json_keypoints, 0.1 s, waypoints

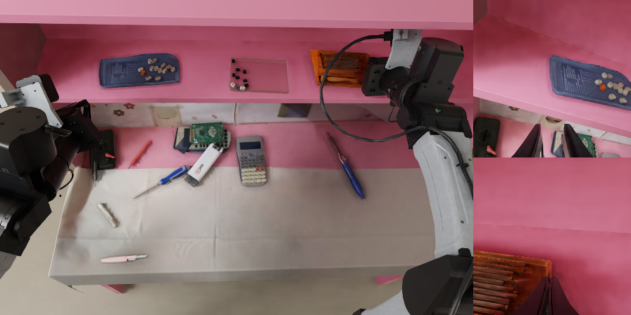R 517 -339 342, 92 7 -40, 8 -100 1, 3. L 378 232 366, 95 -3 -31, 8 -93 35, 16. Camera 2 -6 858, 49 -6 -87, -4 -100 5
{"right": {"points": [407.0, -347.6, 389.7, 516.0, -327.9, 342.1, 517.8, -350.8, 342.3]}, "left": {"points": [264.2, 235.5, 403.1, 379.6, 215.1, 371.8, 376.6, 248.7, 359.3]}}

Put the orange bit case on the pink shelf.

{"right": {"points": [408.5, -347.6, 375.8, 516.6, -328.6, 326.2, 518.2, -348.5, 326.2]}, "left": {"points": [264.1, 235.5, 402.3, 379.8, 214.6, 371.8, 376.7, 249.2, 359.0]}}
